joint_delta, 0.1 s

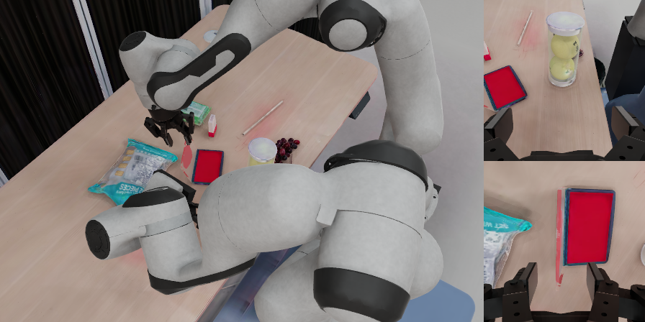R joints 22 24 4 -106 1 117 42, 518 17 138, -21 -6 -97, -84 -49 22, 44. L joints -13 -26 31 -161 -41 114 86, 318 177 220, -3 -79 -62, -100 4 0, 85. Camera -83 614 1135, 33 -50 -80, -84 -55 0

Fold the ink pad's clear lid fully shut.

R509533487485470536523501
